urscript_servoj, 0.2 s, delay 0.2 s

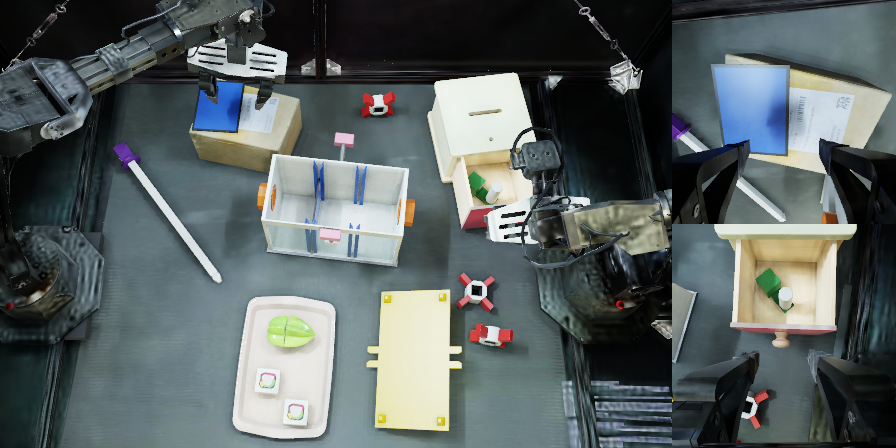R joints 4 -39 60 -29 69 97, 83 -314 125, 46 7 -89, 14 -99 0, 45. L joints 40 23 -14 4 86 -48, 286 140 143, -1 12 -99, -6 -99 -12, 61. Camera -308 -24 1066, 37 0 -93, 0 -100 0
servoj([0.0726, -0.6795, 1.0408, -0.4990, 1.2116, 1.6984]) # right
rq_move(71) # right
servoj([0.6928, 0.4012, -0.2405, 0.0658, 1.5025, -0.8418]) # left
rq_move(7) # left

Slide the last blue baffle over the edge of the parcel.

rq_move(70) # right
servoj([0.7370, 0.3904, -0.1363, 0.0930, 1.3987, -0.8100]) # left
rq_move(0) # left
